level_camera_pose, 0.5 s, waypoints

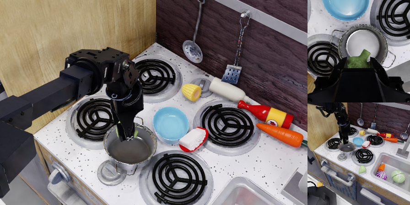R -54 570 405, 0 100 1, 29 1 -96, 37. Camera 653, 0 78 63, 100 0 0
R486642351500600501529501404037

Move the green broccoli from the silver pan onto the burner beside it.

R477640363500600501529501404020
